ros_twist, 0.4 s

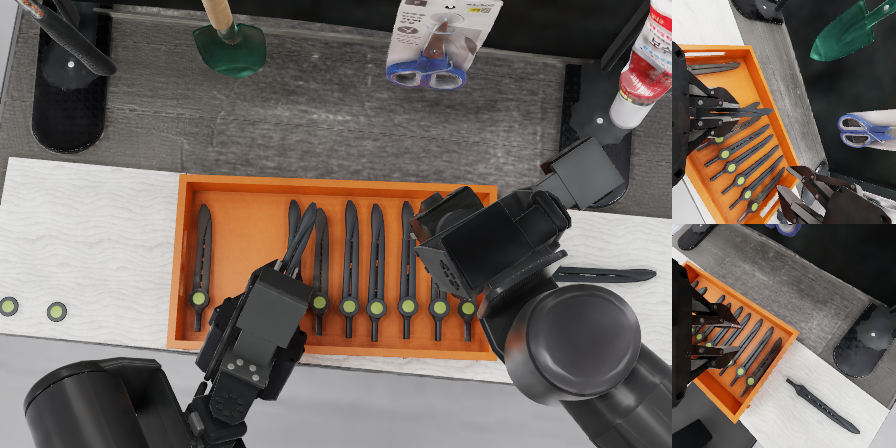R 466 -101 104, 17 14 -98, -78 -59 -22, 26. L 418 44 84, 72 -15 -68, -33 -93 -14, 12. Camera 298 -21 950, 21 2 -98, 9 -100 0

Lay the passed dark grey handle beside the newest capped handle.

right_twist: {linear: {x: -0.001, y: -0.086, z: -0.013}, angular: {x: -0.02, y: 0.08, z: -0.27}}
right_gripper: {position: 0.025}
left_twist: {linear: {x: 0.016, y: 0.029, z: -0.015}, angular: {x: -0.15, y: 0.05, z: 0.40}}
left_gripper: {position: 0.000}
